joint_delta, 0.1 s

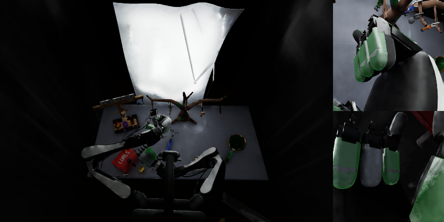R joints -45 -107 54 14 67 -122, 276 195 112, -1 82 -58, -51 -50 -70, 38, tips 39 104 68, 42 40 75, 23 75 5, 37 73 -8, 46 76 -27. L joints -7 -61 35 38 51 95, 448 105 270, 49 54 -68, 46 -83 -33, 68, tips 17 -119 84, 20 -26 87, 17 -74 18, 35 -74 8, 51 -73 -3. Camera -157 2 1291, 56 2 -83, 4 -100 0

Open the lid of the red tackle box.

R503494504505503503496t500501500i500499500 L499495500502503497506t500500500i500500500
